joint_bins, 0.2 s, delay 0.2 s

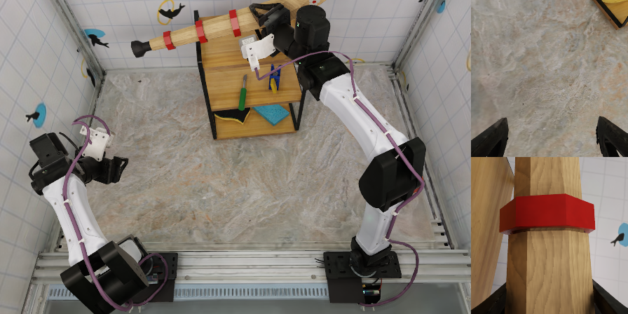R joints 26 106 105 -2 -13 -99, 501 -24 431, 79 61 -4, -7 16 98, 54. L joints 35 59 52 -53 34 46, 249 365 196, 66 -23 -71, -33 -94 -1, 69. Camera -179 5 951, 49 3 -87, 0 -100 -4

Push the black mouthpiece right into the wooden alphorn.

128 128 126 129 128 128 108 128 128 128 128 128 128 185
